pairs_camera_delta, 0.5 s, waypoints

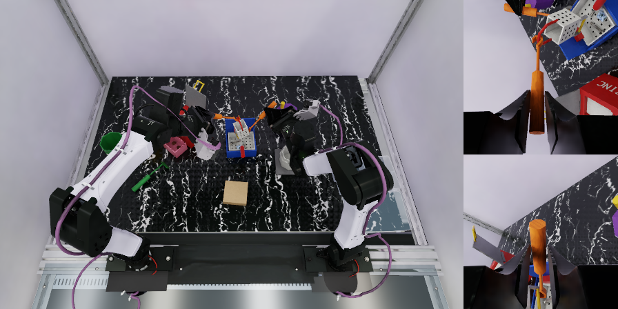R 131 -150 1005, -28 -83 48, 65 20 73, 16. L -63 -110 878, 73 -6 68, -45 71 54, 16. Camera 952, -1 -51 -86

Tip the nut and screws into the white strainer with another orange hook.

R: position x=+17 y=+7 z=+14 rotation rx=-1.3 ry=+1.8 rz=+1.2 grip=-16 | L: position x=-1 y=-8 z=-13 rotation rx=+1.7 ry=+0.3 rz=-0.3 grip=-16
